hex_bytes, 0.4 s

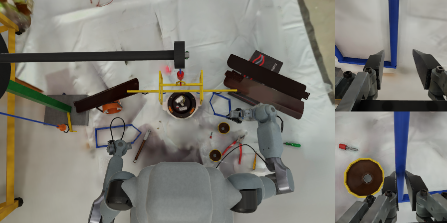R 287 1467 243, -51 86 9, 4 -8 100, 13. L -497 1537 58, -48 87 6, 12 13 -98, 37. Camera 1591, -6 98 19, 100 6 0

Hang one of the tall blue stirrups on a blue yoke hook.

9D98C092981C9FA82DFFF800800800800800800A3F
